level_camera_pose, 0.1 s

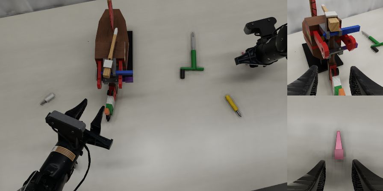R 326 852 415, -8 97 25, 96 1 27, 32. L -124 745 229, 36 31 88, 92 4 -39, 40. Camera 904, 0 94 33, 100 0 0
R581713354492597525596501527032 L469686307536531588592504461040

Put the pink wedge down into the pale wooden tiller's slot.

R581714354492597525596501527031 L469686307535532588592504461040
